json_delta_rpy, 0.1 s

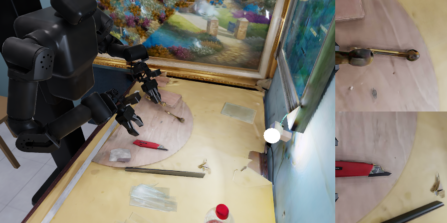R 305 -65 110, 59 4 -80, 6 -100 0, 58. L 300 230 72, 55 -25 -80, -40 -91 0, 17. Camera 638 -755 834, -21 75 -63, 96 28 1

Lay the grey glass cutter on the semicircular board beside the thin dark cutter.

{"right": {"grip": 0.55}, "left": {"position": {"x": -1.0, "y": -5.3, "z": -1.7}, "rotation": {"roll": -0.1, "pitch": 0.2, "yaw": -0.9}, "grip": 0.00}}
